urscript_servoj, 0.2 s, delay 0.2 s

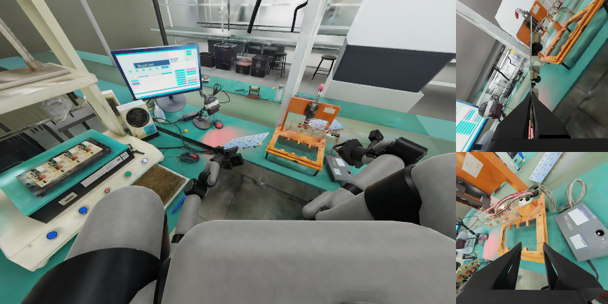R joints -3 -8 52 -125 -8 89 -42, 506 -416 165, 80 5 -59, -39 -71 -59, 39. L joints 25 11 -5 -120 -50 -27 -27, 525 29 158, 75 -65 -5, -39 -38 -84, 2. Torso joints 638. Base. Camera 63 59 611, 70 1 -72, 1 -100 0
servoj([-0.0556, -0.1439, 0.9123, -2.1822, -0.1346, 1.5536, -0.7396]) # right
rq_move(145) # right
servoj([0.4369, 0.1904, -0.0857, -2.0922, -0.8725, -0.4740, -0.4655]) # left
rq_move(250) # left
set_torso([0.638])
set_base([0.000, 0.000, 0.0000])

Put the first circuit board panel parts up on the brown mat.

servoj([-0.0556, -0.1419, 0.9135, -2.1822, -0.1312, 1.5540, -0.7395]) # right
rq_move(146) # right
servoj([0.5115, 0.2448, 0.0021, -2.1945, -0.6466, -0.3764, -0.5610]) # left
rq_move(255) # left
